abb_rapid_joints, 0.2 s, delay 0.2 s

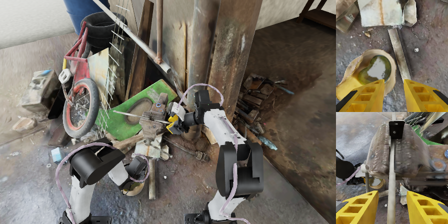R joints 4 98 76 -45 -51 -60, 366 -94 583, 19 80 -57, 97 -24 -1, 36. L joints -42 121 29 29 -12 -26, 259 68 288, 47 -14 -87, -23 -97 3, 24. Camera -71 -66 1204, 63 -3 -77, -2 -100 1
T_ROB_R: MoveAbsJ [3.8,97.5,75.6,-44.6,-51.4,-60.3], vmax, fine, tool0;
T_ROB_R: g_MoveTo 35.7;
T_ROB_L: MoveAbsJ [-41.9,121.1,28.7,29.3,-11.7,-26.3], vmax, fine, tool0;
T_ROB_L: g_MoveTo 24.5;

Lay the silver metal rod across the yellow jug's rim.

T_ROB_R: MoveAbsJ [3.9,97.5,75.6,-44.6,-51.4,-60.1], vmax, fine, tool0;
T_ROB_R: g_MoveTo 34.5;
T_ROB_L: MoveAbsJ [-51.8,114.1,24.0,35.5,-26.1,-32.7], vmax, fine, tool0;
T_ROB_L: g_MoveTo 7.8;
